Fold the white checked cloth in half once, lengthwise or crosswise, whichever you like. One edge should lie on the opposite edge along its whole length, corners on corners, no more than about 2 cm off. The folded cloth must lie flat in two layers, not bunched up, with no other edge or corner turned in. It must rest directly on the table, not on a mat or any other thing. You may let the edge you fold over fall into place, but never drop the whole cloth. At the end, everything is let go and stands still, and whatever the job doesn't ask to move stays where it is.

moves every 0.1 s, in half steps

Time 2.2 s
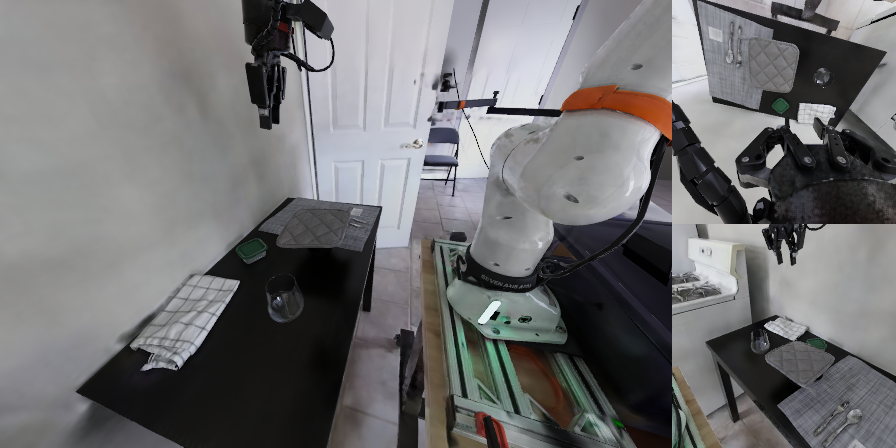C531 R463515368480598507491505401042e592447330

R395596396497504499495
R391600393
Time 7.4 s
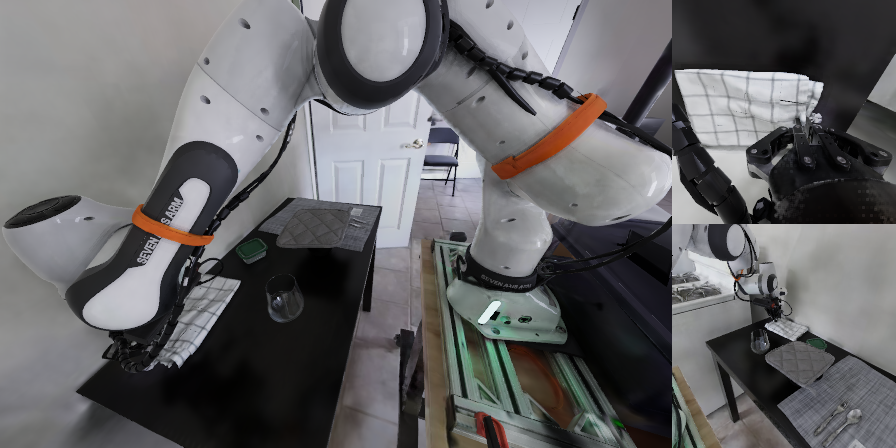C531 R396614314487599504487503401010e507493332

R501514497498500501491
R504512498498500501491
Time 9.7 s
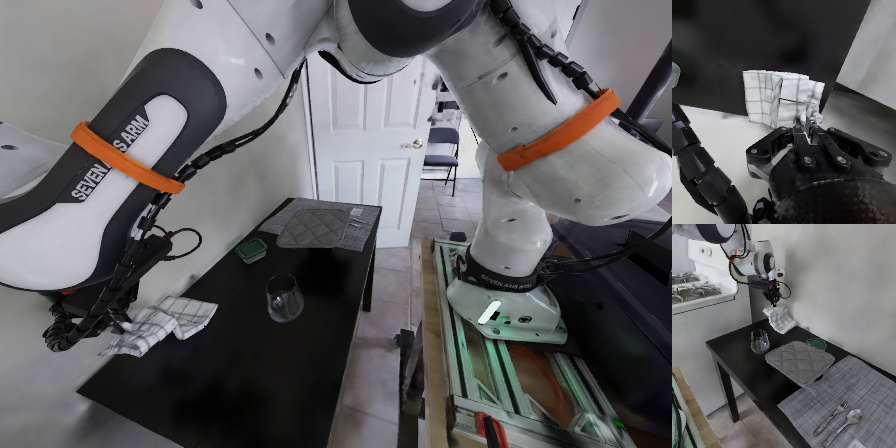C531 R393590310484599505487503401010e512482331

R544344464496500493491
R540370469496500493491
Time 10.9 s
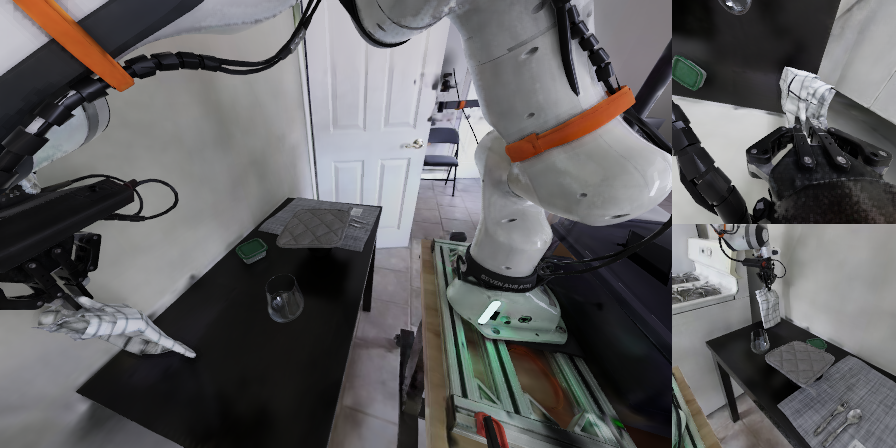C531 R397564304486599504486502401009e520472329

R513484495
R509490500
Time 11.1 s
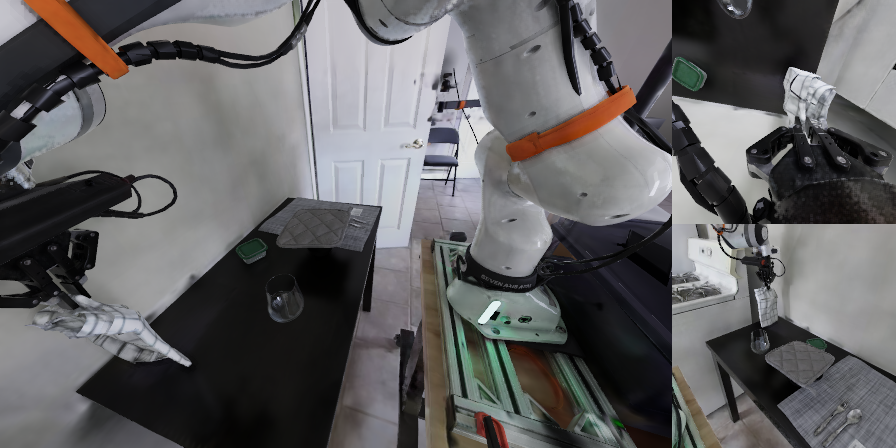C531 R398562303486599504487502401009e521472329

R504498503
R502504504
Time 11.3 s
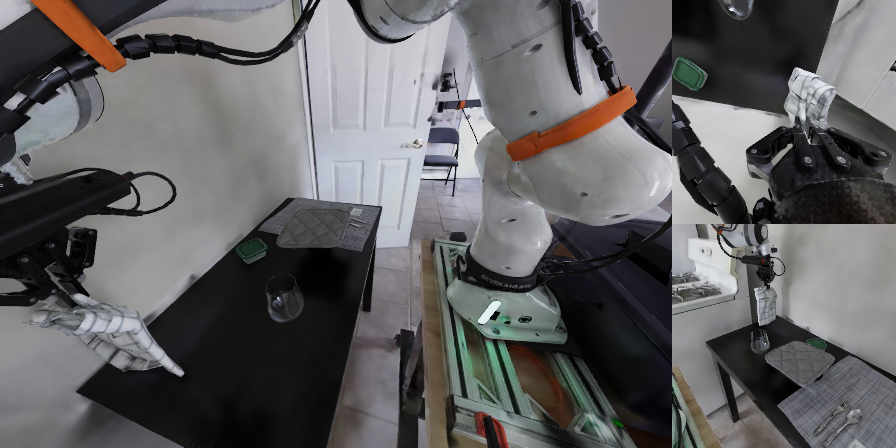C531 R398561303487599503487502401009e521471329

R502506504
R502506504
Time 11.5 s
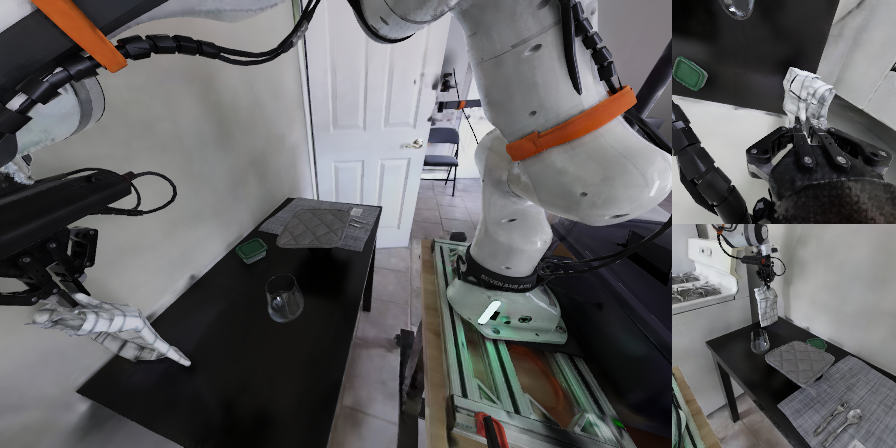C531 R398561303487599503488502401009e521471329

R501506502
hold
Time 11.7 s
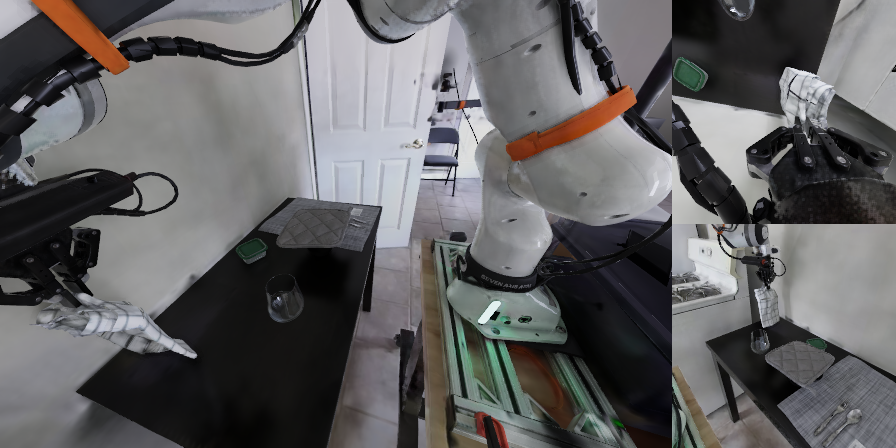C531 R399562304487599503488502401009e521471329

hold
hold
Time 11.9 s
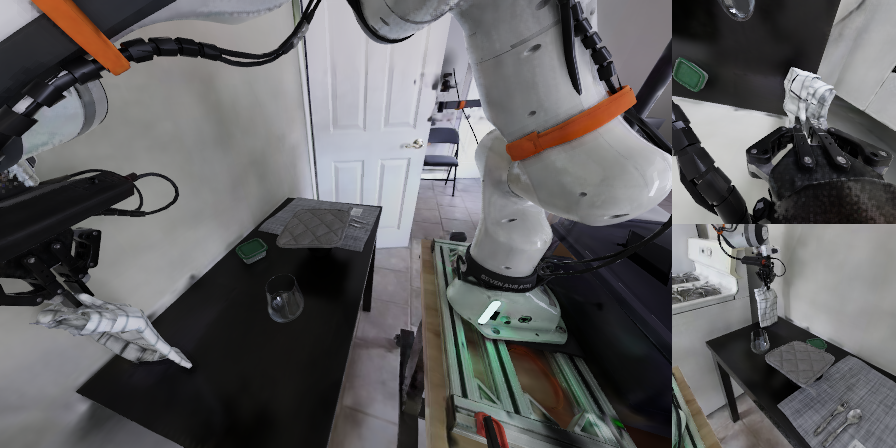C531 R399562304487599503488502401009e521471329

hold
hold
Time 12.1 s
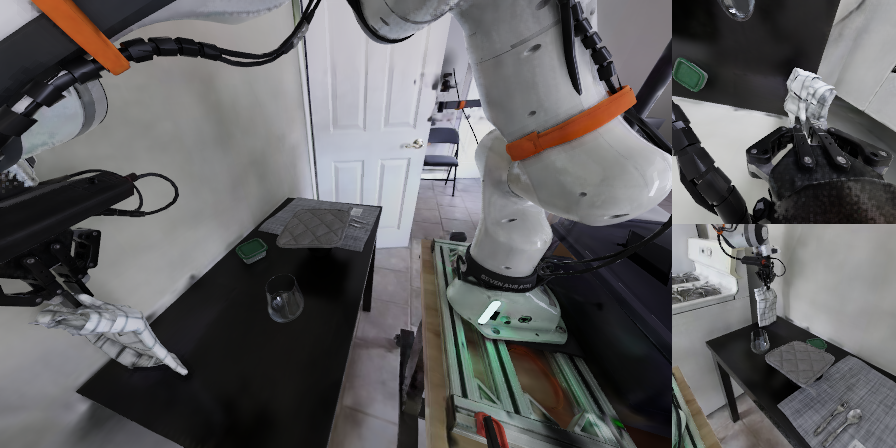C531 R399562303487599503488502401009e521471329

hold
hold
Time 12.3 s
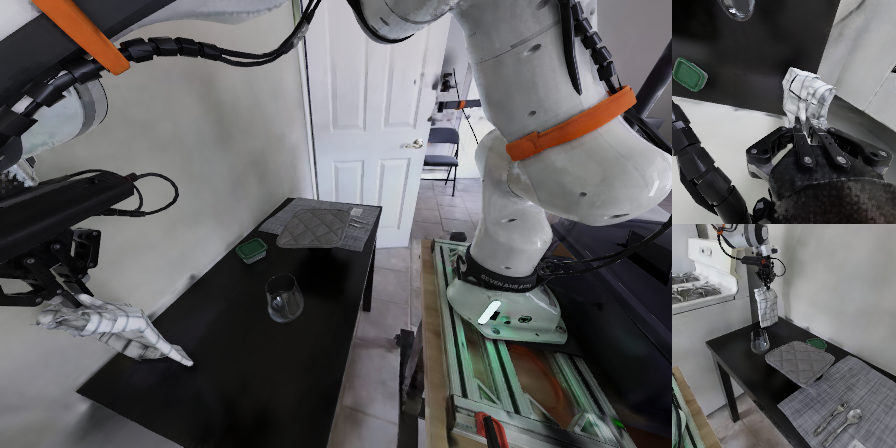C531 R399562303487599503488502401009e521471329

hold
hold
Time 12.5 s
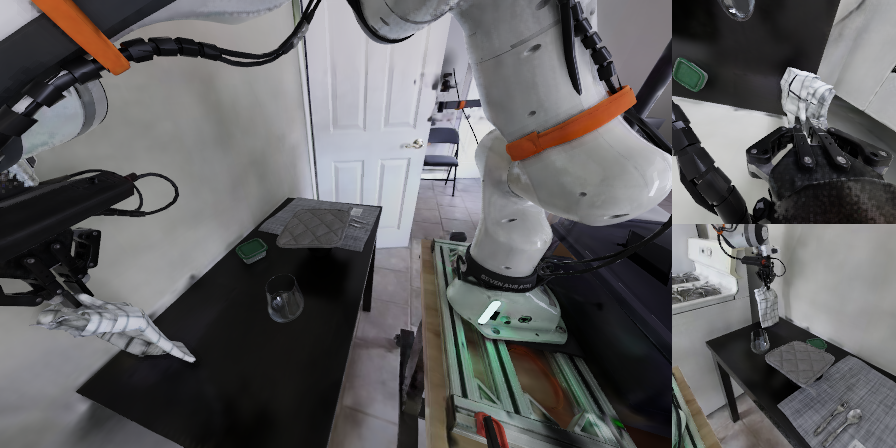C531 R399562303487599503488502401009e521471329

hold
hold
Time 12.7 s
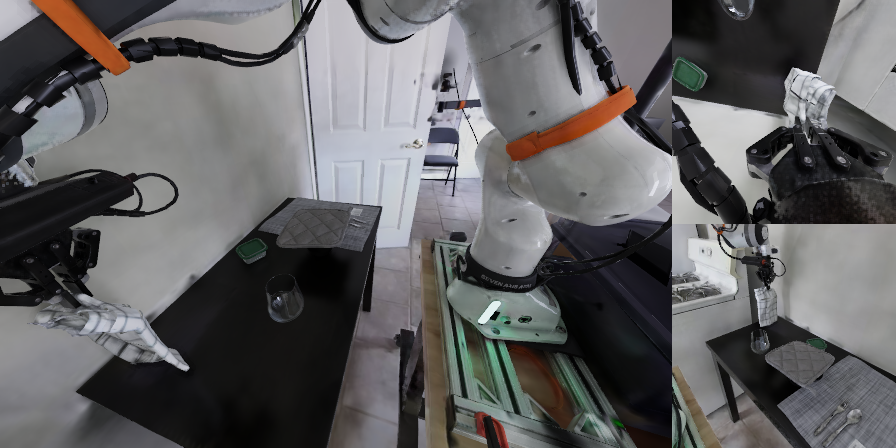C531 R399562303487599503488502401009e521471329

R503508514
R507516530
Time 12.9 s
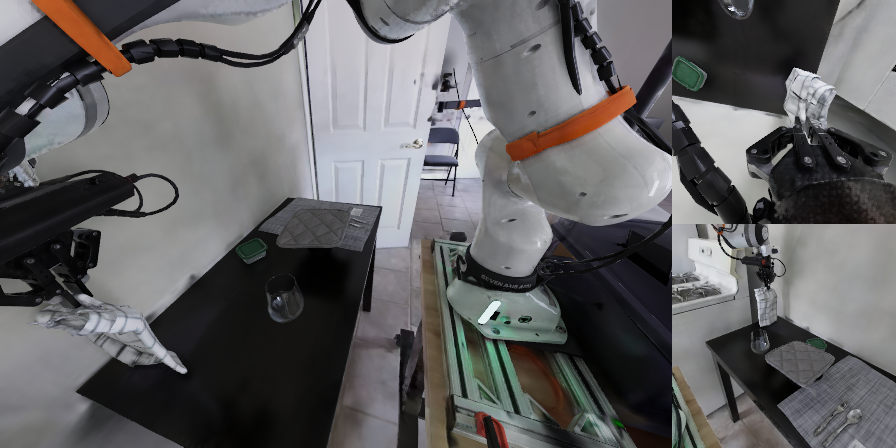C531 R398563304487599503487501401009e521471329

R516532562
R526542589
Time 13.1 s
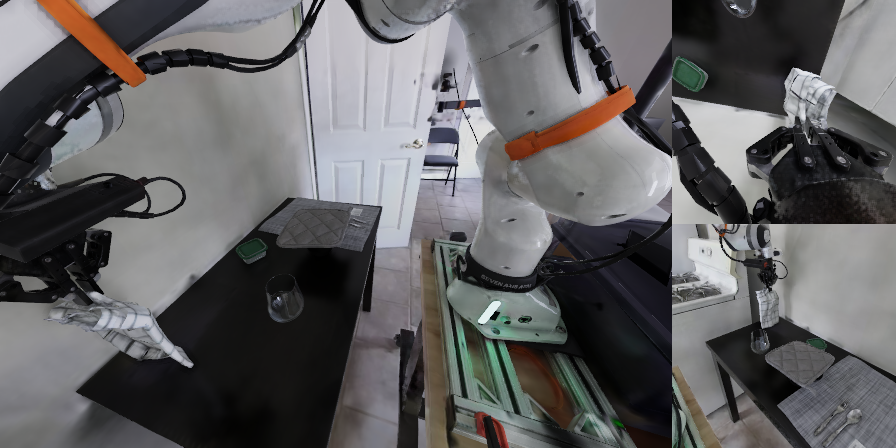C531 R399565308487599503487501401009e522471331

R534552612
R540556622
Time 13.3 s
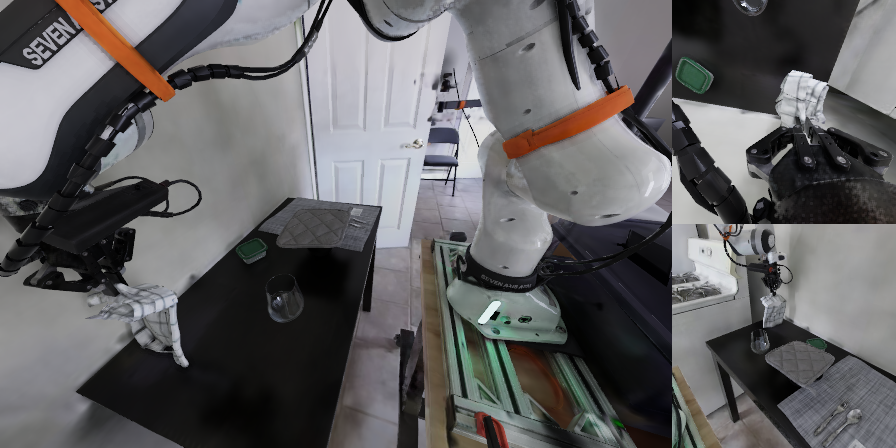C531 R400570316487599503487501401009e522470334

R542558627
R544558626
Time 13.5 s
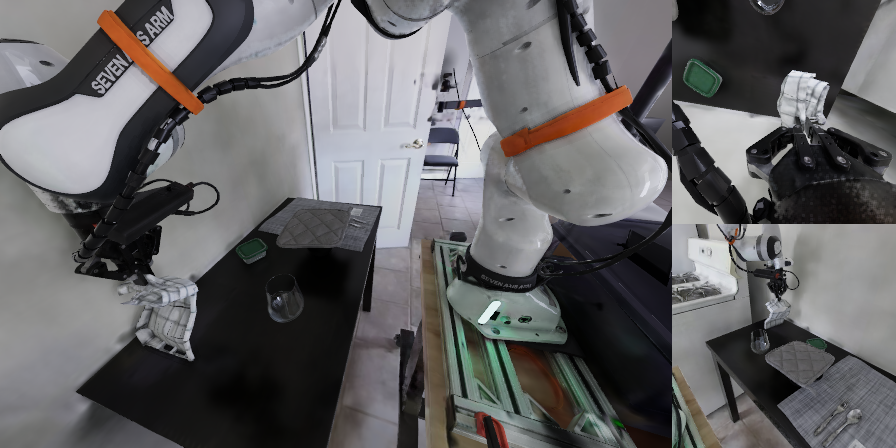C531 R403575327487599503487501401009e523469337

R544556622
R544552617
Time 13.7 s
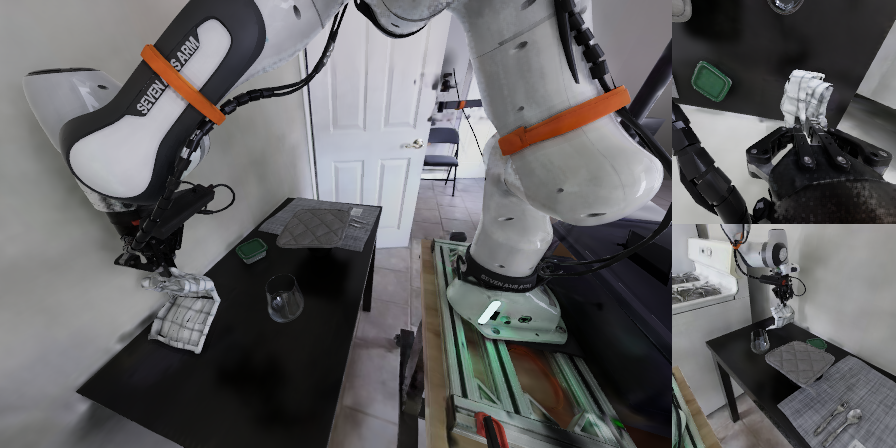C531 R405579334487599503487501401009e524469339

R538550602
R533548589
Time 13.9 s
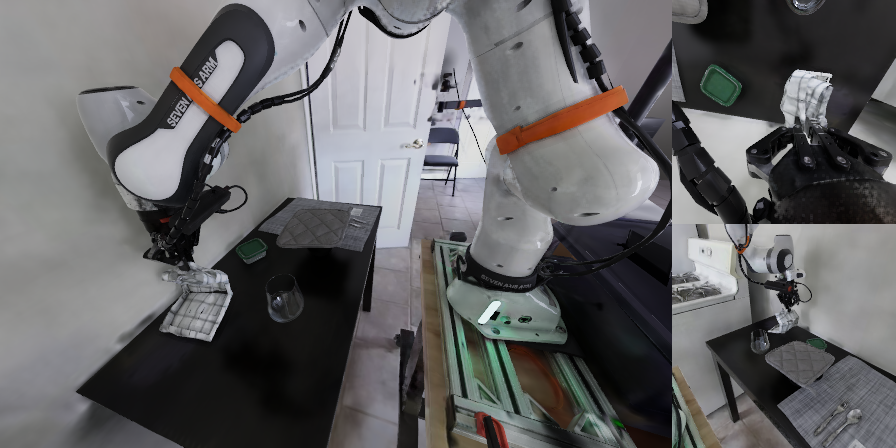C531 R408584345487599503487501401009e525469343

R527544570
R518542554
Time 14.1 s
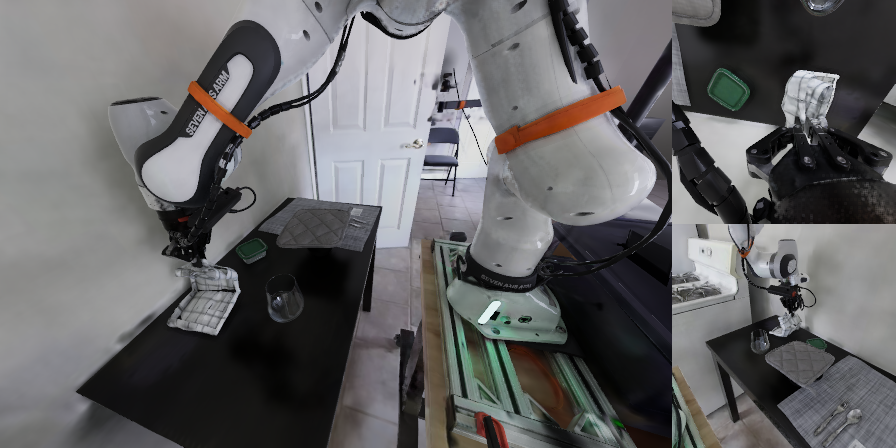C531 R410587350487599503487501401009e525469344

R511534537
R505528525
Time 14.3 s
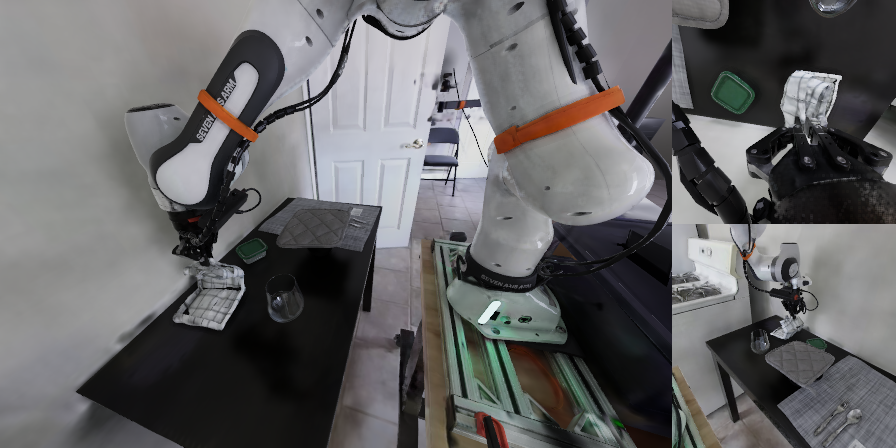C531 R412590354487599503487502401009e525469346

R499520514
R495512507
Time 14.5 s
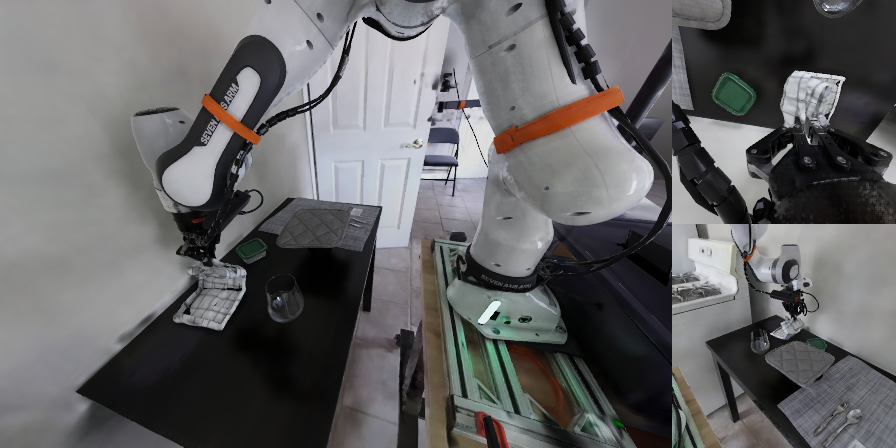C531 R413591355487599503487501401009e525469346

R493508504
R492506502
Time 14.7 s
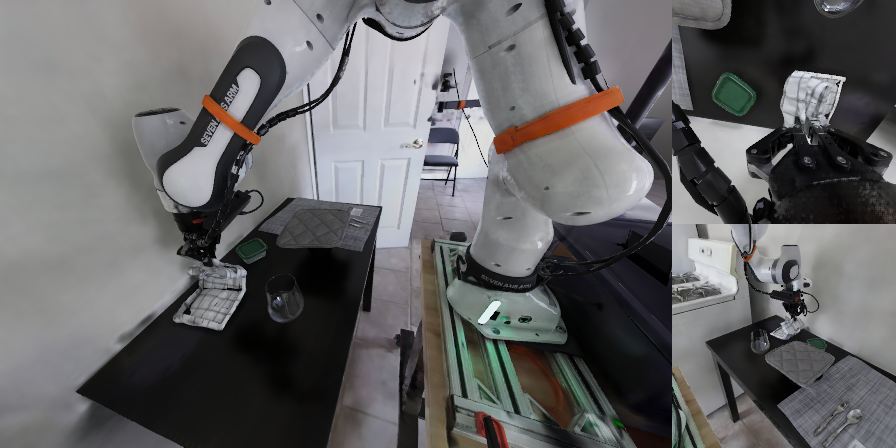C531 R413591355487599503487501401009e525469346

R492506502
R492504502
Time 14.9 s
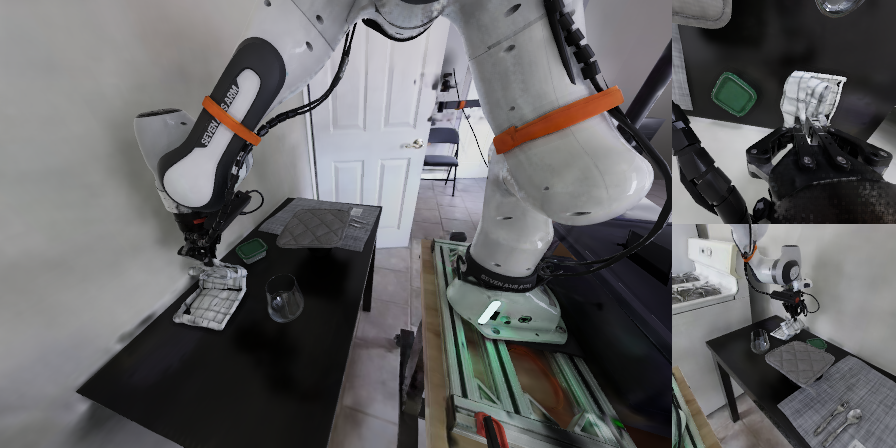C531 R413592355487599503487501401009e525469346

R491502500
R493500499
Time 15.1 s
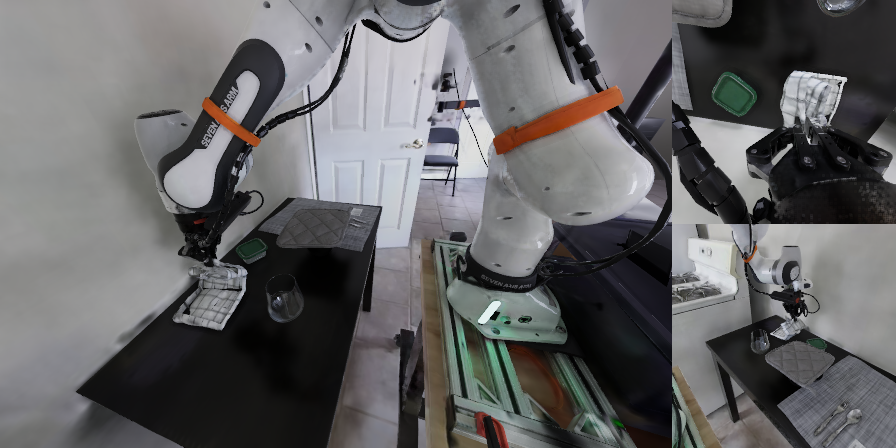C531 R412592355487599503488501401009e524469346

R493500499
R496500500
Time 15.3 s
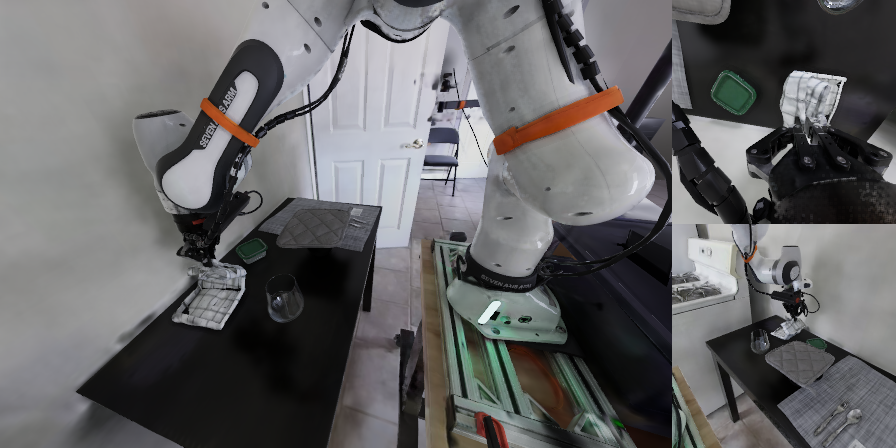C531 R412592355486599503488501401009e524470346

hold
hold
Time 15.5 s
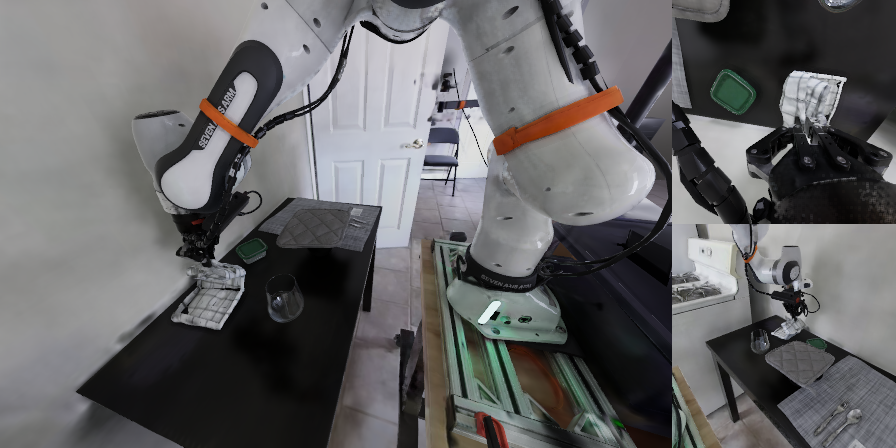C531 R411592355486599503488502401009e524470346

hold
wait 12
R499506482
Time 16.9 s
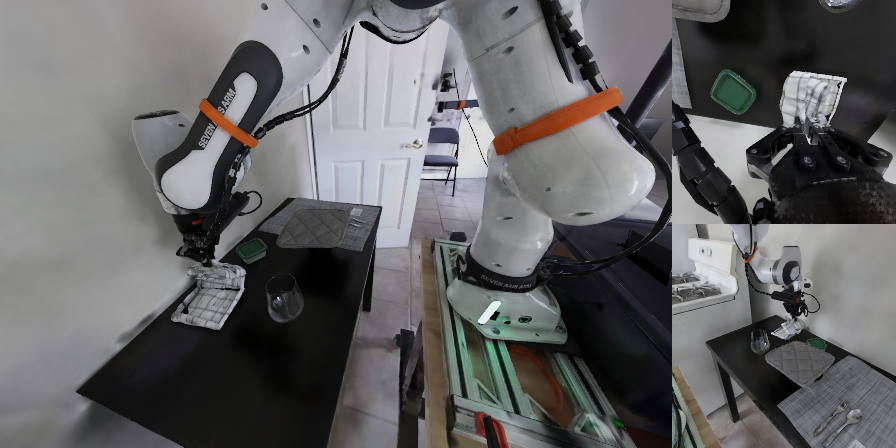C531 R411592355486599503488502401009e524470346

R493512467
R486528437
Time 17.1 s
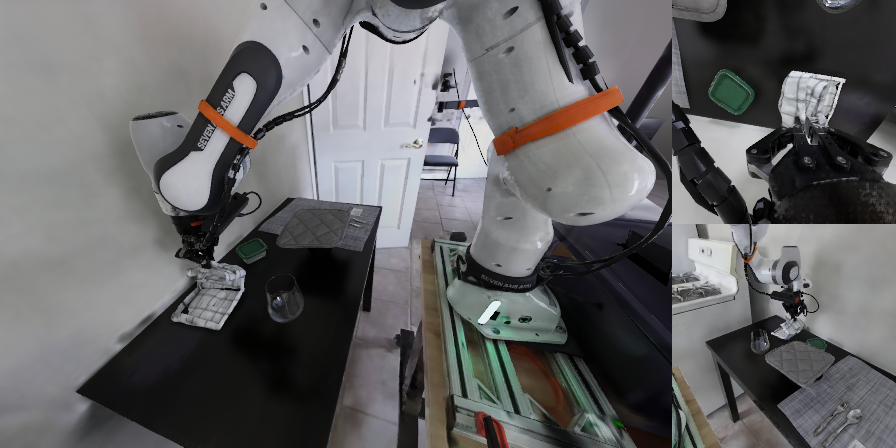C531 R411592354487599503488502401009e523470346

R477544412
R471560406
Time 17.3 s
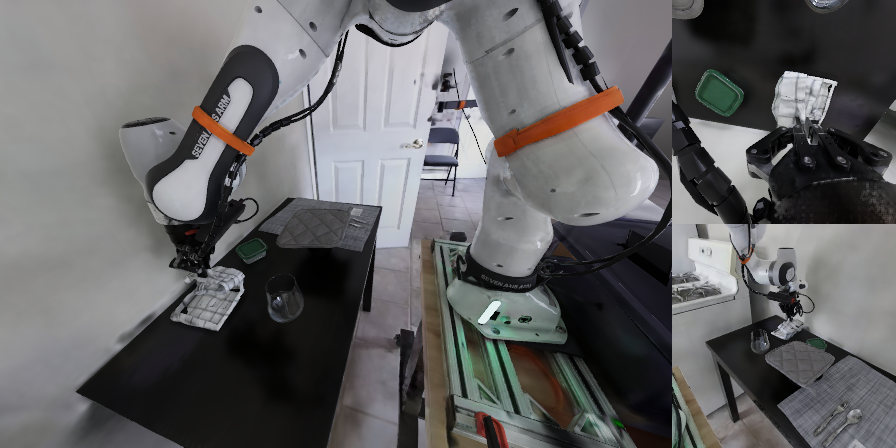C531 R411595346488599502489501401009e522472343

R468572413
R469572435504504503491
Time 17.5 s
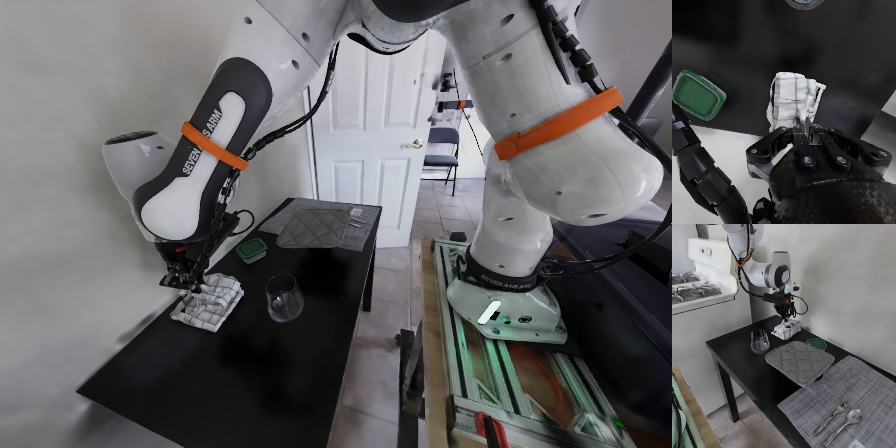C531 R410600338489599501489500401009e519474341

R469570456505504504491
R471556477504504507491
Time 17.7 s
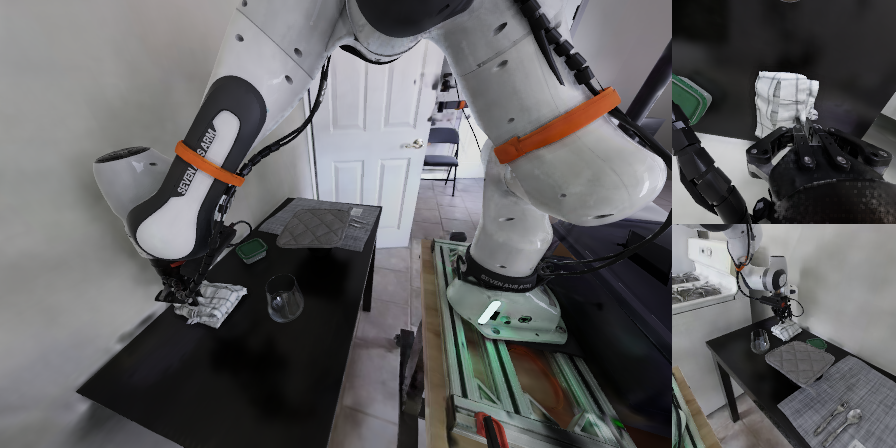C531 R409605334490599501489500401009e516477339

R473544488504504507491
R477526499504504507491
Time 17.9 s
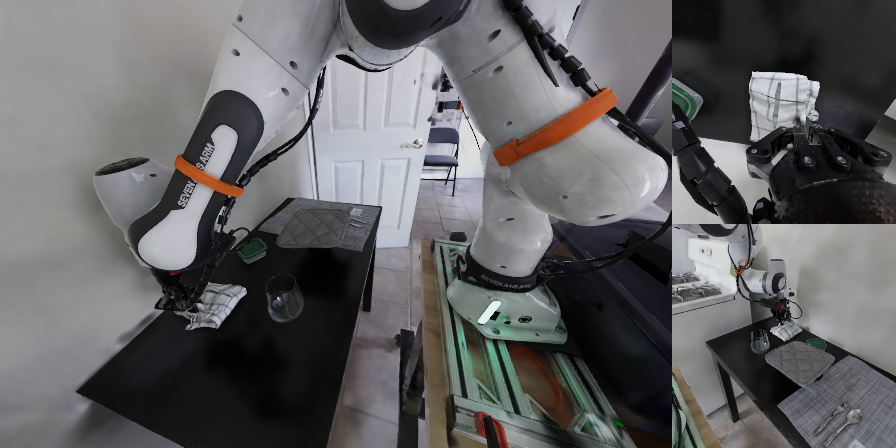C531 R409608333490599501489500401009e515479339

R479514503504504507491
R481508503505502509491
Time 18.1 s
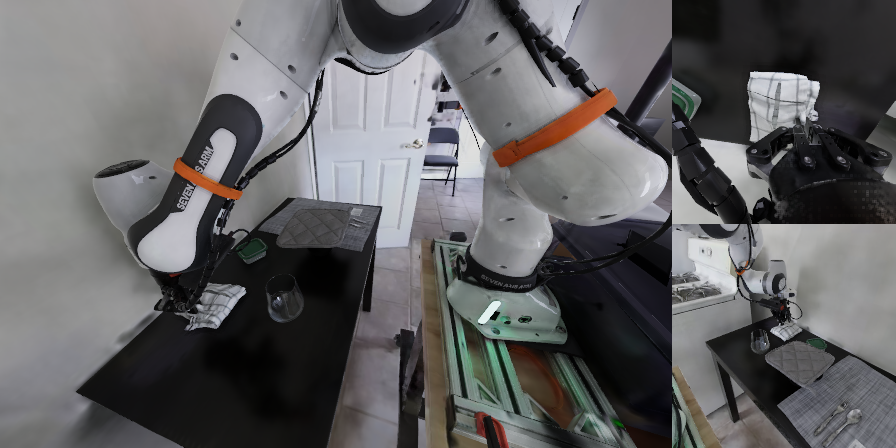C531 R408608333490599501488500401009e514480339

R484506504504502507491
R486506503504502507491
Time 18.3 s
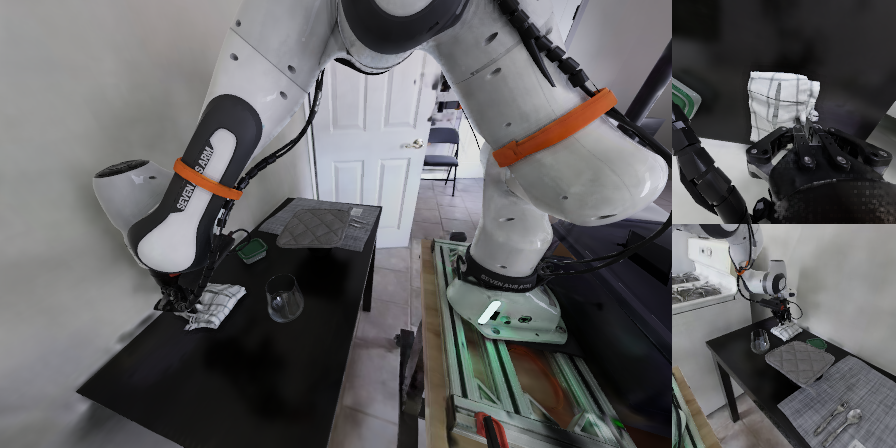C531 R408608333490599501488500401009e514480339

R486506503504502507491
R489506501503502505491
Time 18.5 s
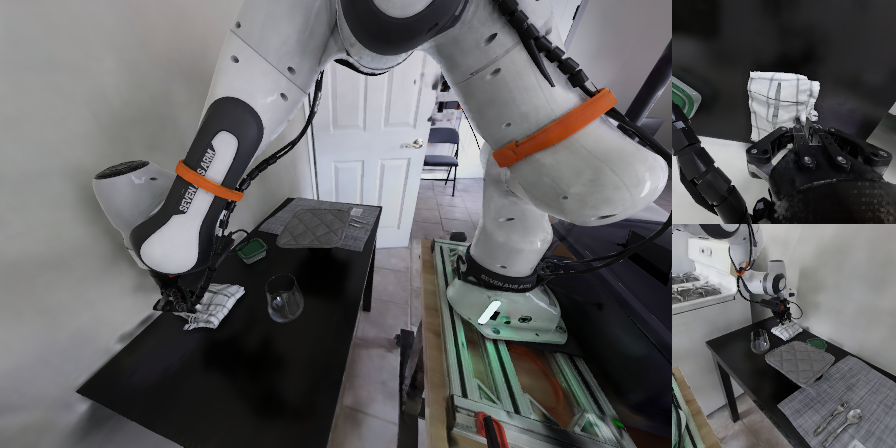C531 R407608333488599502488501401009e514480338

R493506499
R496504500
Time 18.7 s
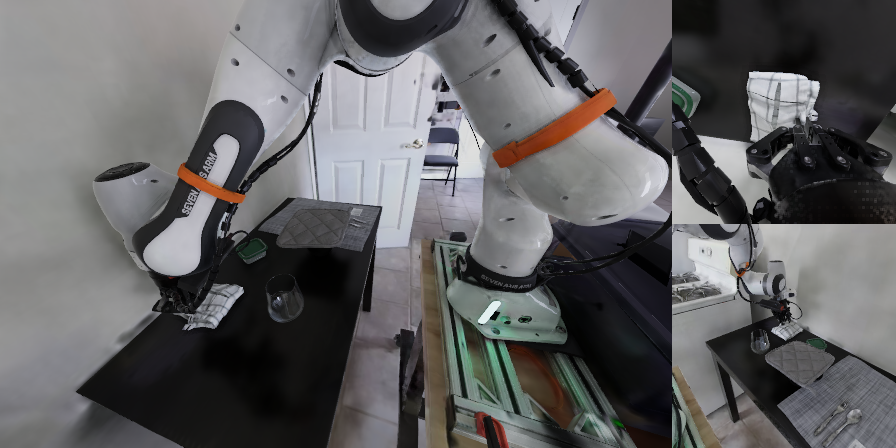C531 R406609333487599503487501401009e514481338

hold
hold
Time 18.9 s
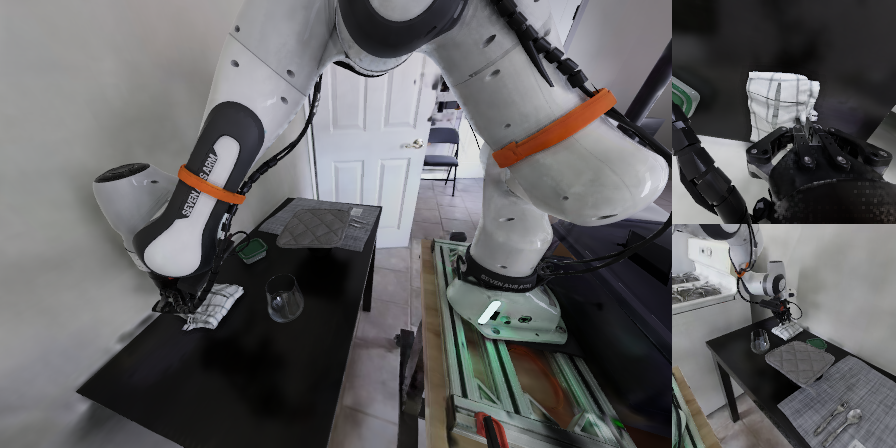C531 R406609333487599503487501401009e513481338

hold
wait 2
R502500499500500500530
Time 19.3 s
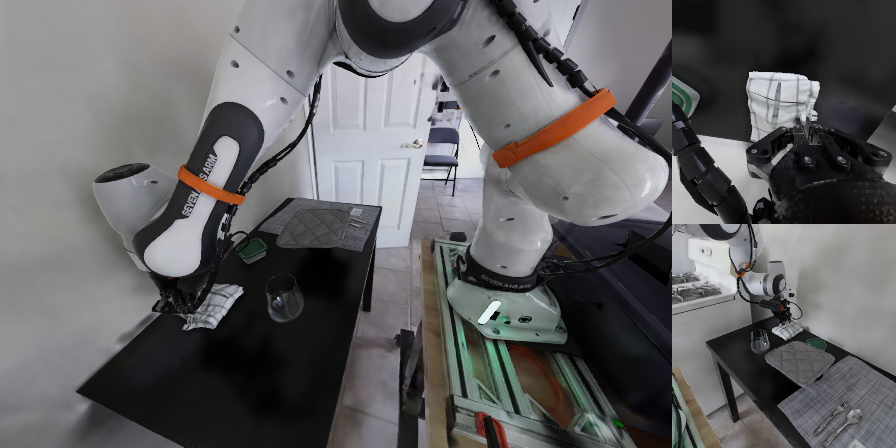C531 R406609333487599503487501401010e513481338

R502498499500500500530
R502496499500500500528
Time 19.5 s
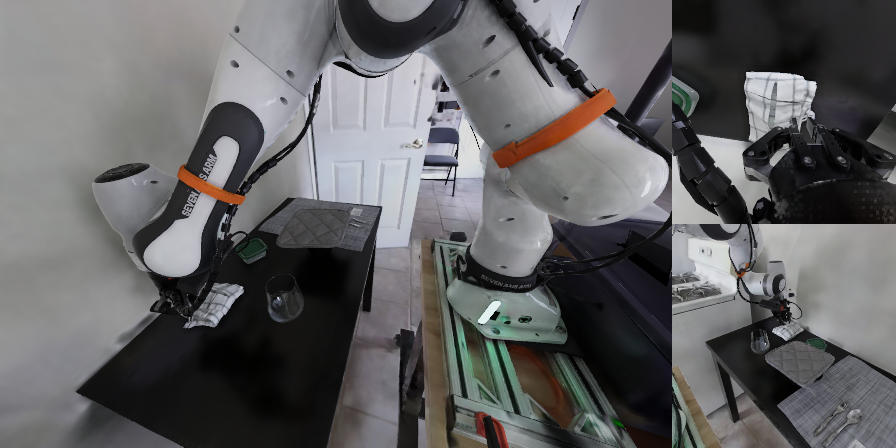C531 R406609333487599503487501401021e513481338

R503494501500500500519
R502478499500500500509
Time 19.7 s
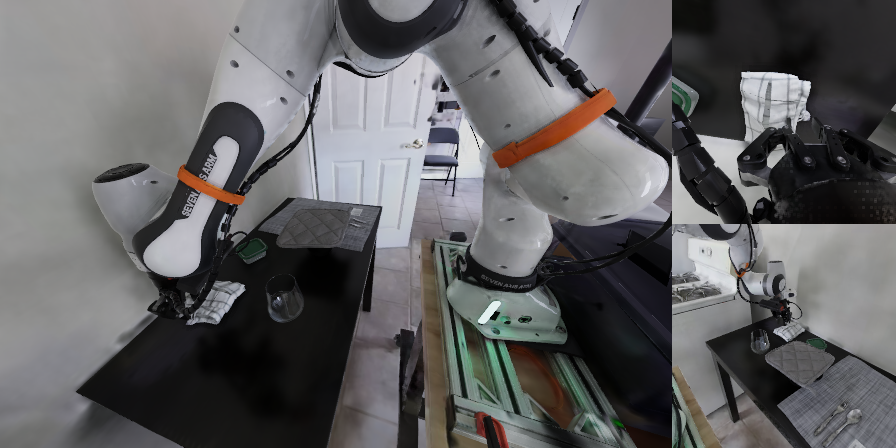C531 R406609333487599503487501401039e513481338

R503464496
R502432492500500500540
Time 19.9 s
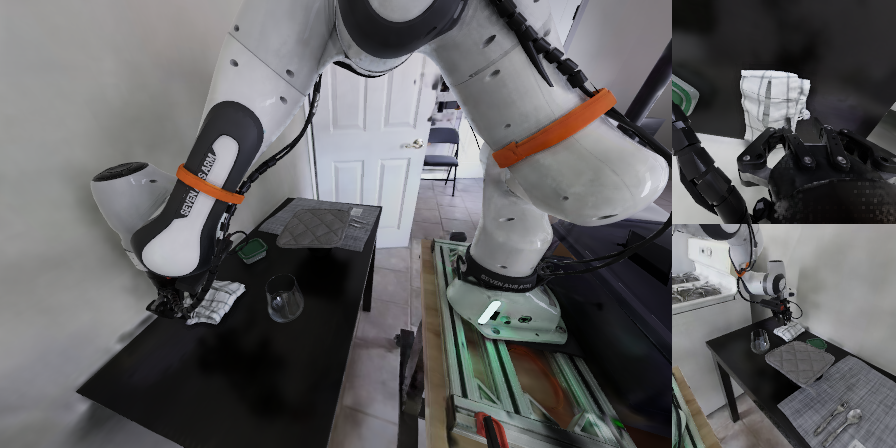C531 R405608333486599503487501401042e514481338

R504404486502500499540
R508378482501500497540
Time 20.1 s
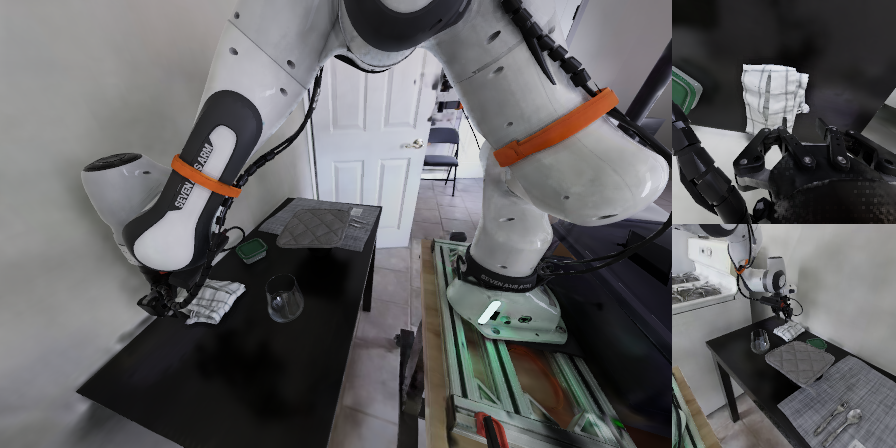C531 R403602332484599504488502401057e515479338

R514362476500500496535
R521370475499502494526
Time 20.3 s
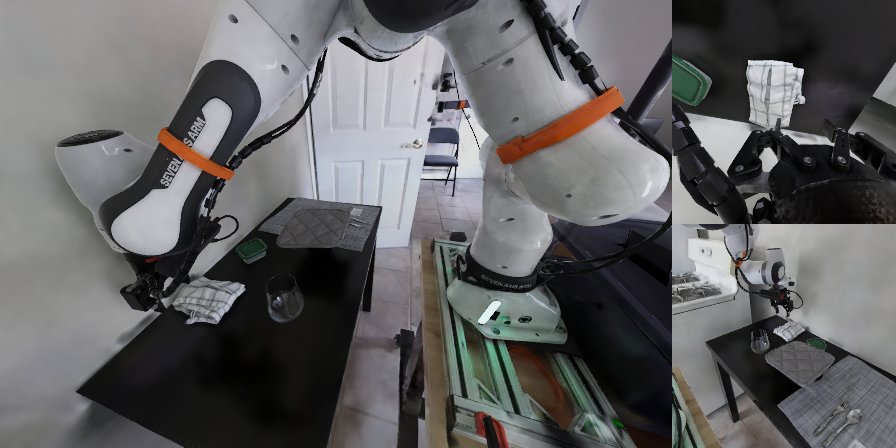C531 R402593331483598505488503401076e518475337

R523386476498502492516
R527416478495502491507
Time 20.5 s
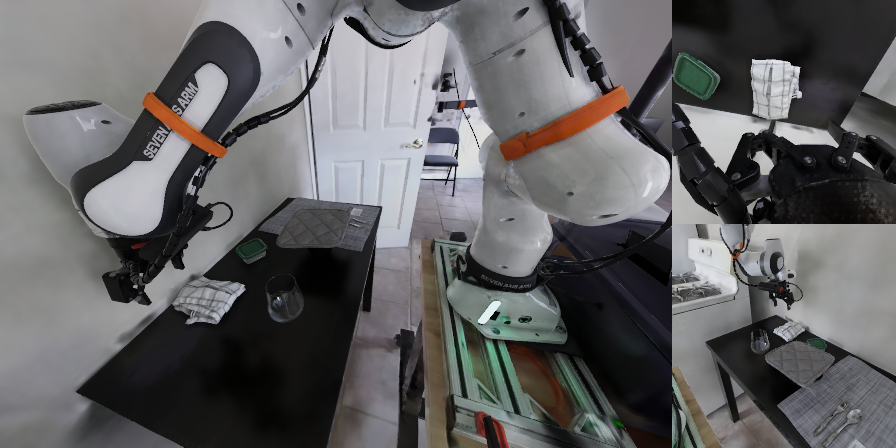C531 R402585330483598506488503401087e520472336

R526438481495502491500
R525462484495500491500
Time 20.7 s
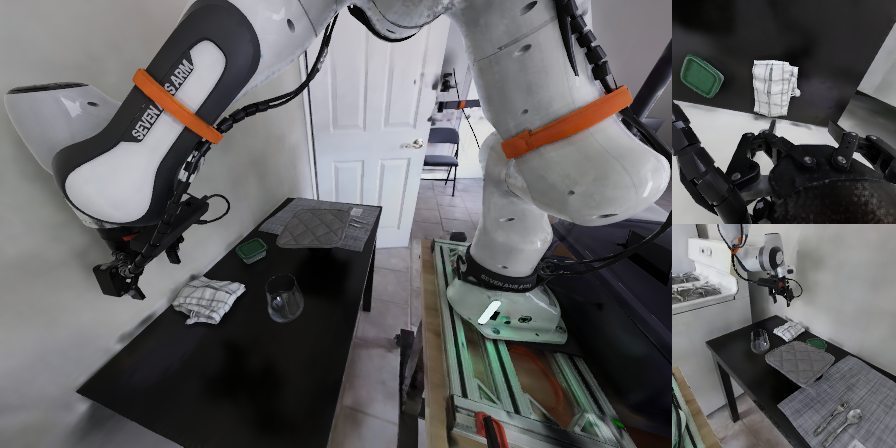C531 R402581330484598506487504401087e522471336

R524478485493500492500
R522484486494500494500
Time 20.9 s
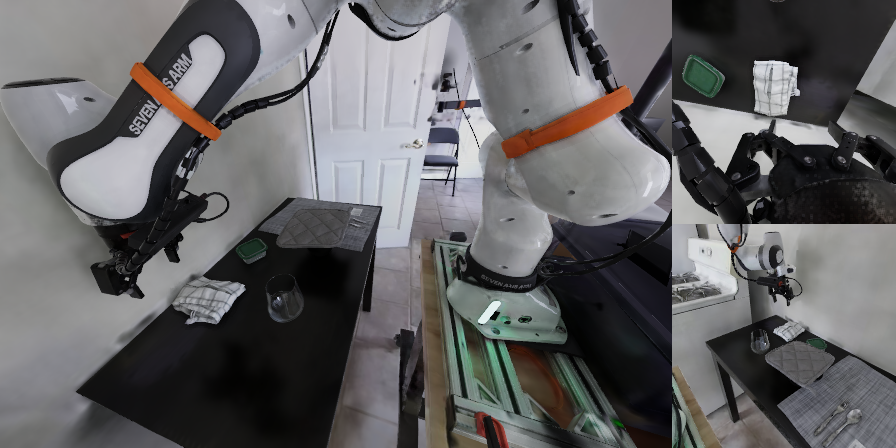C531 R402581330484599506487504401087e522470336

R523486488494500494500
R523486488494500494500
R523486488494500494500
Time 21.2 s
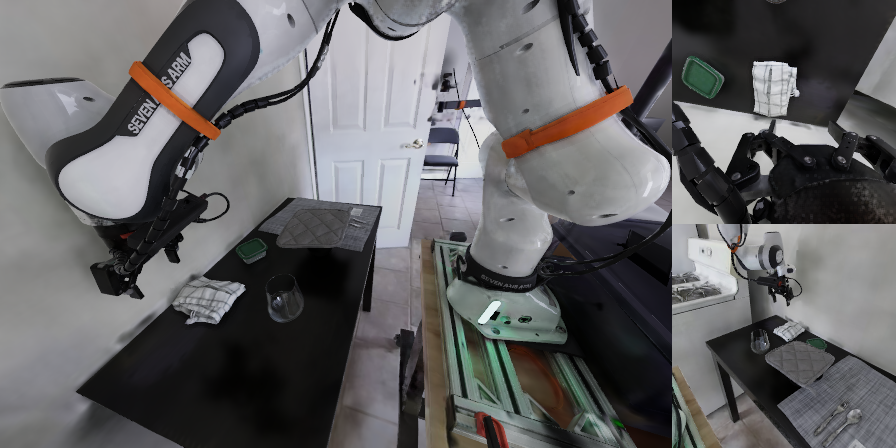C531 R402581329484599505487503401087e522470336

R521486488496500493500
R517488493
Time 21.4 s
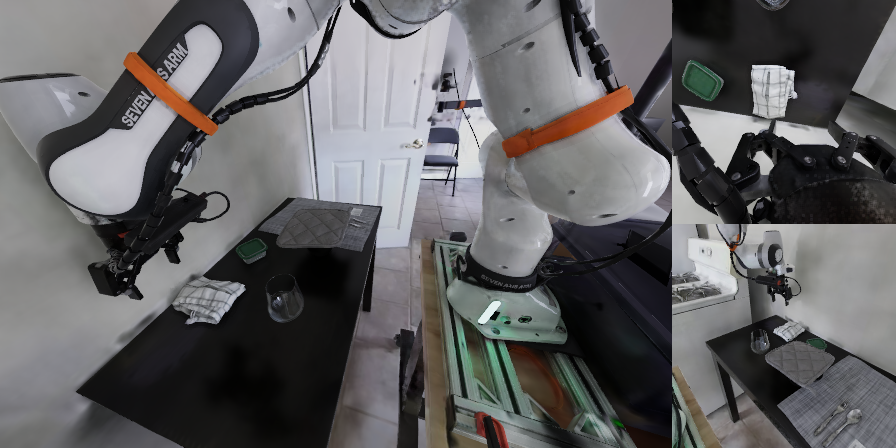C531 R404580328486599504486502401087e523470336

R511492499
R506498503
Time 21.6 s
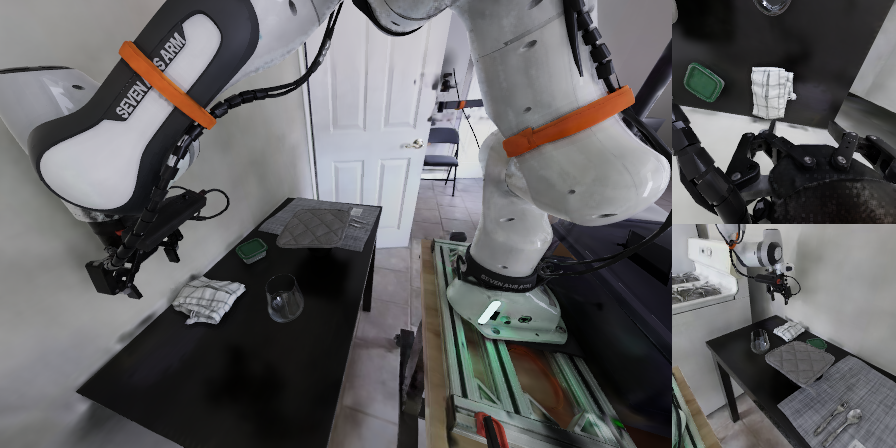C531 R404578328487599504486502401087e523469336

R503504505
R502506504
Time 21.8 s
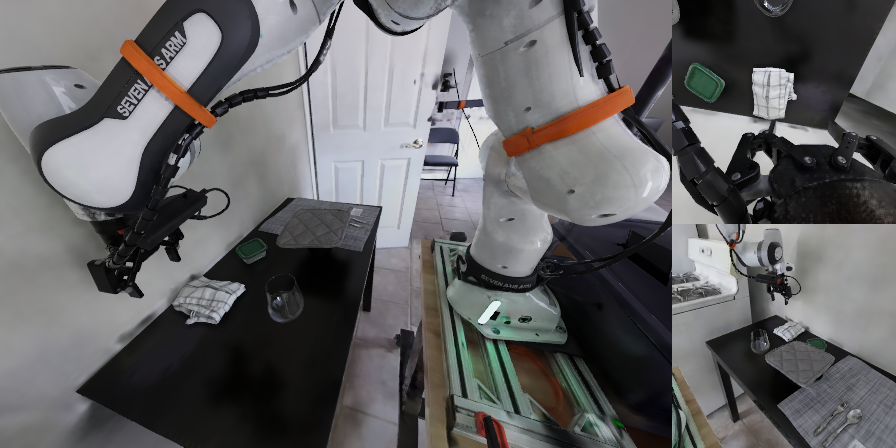C531 R405578328487599504487502401087e524469336

R501504502
hold
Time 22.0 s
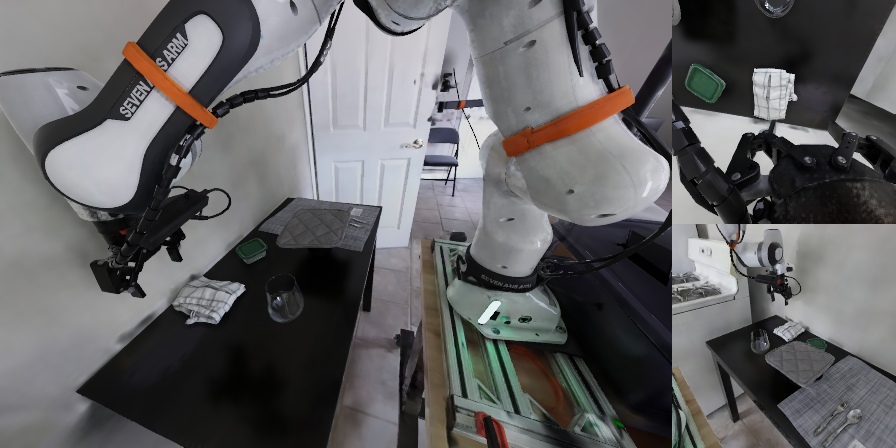C531 R405579328488599504487502401087e524469336

hold
hold
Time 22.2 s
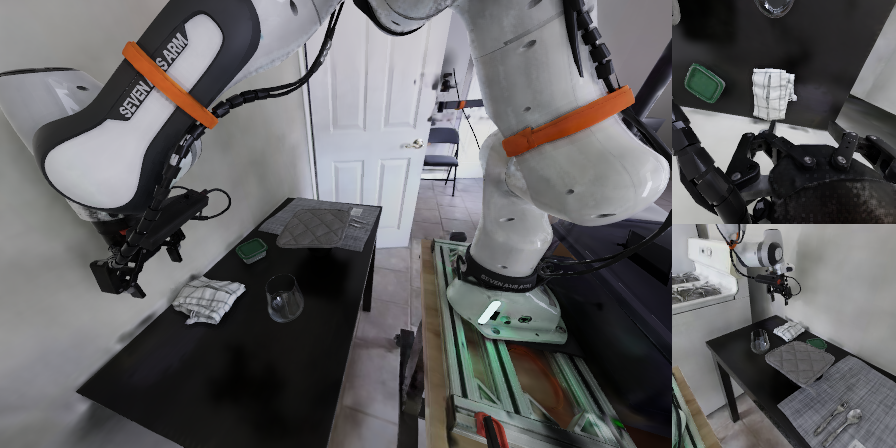C531 R405579328488599504487502401087e524469336

hold
hold
